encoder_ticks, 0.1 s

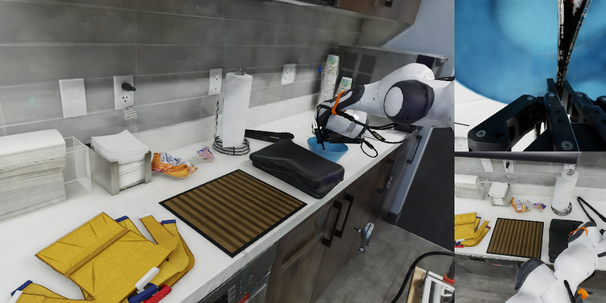R joints -48 58 -1 -70 20 165 -24, 585 -679 60, 44 -41 -80, 68 73 0, 11. Camera 181 638 538, 52 -75 -41, -79 -60 11
1504,2705,2034,1256,2277,3924,1779,11

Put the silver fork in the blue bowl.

1553,2690,1970,1196,2293,3998,1872,0
